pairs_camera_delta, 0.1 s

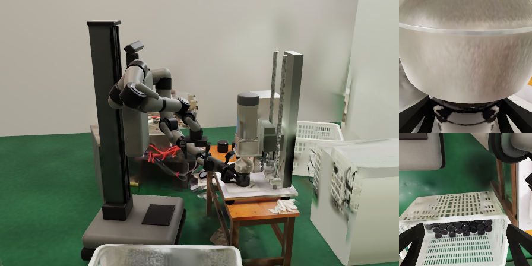R -15 109 1717, 1 95 32, 99 3 -11, 89. L 200 214 1729, 71 37 -59, -69 25 -68, 63. Camera 862, 0 -94 -34

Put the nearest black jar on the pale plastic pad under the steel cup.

L: position x=+0 y=+0 z=+0 grip=+27
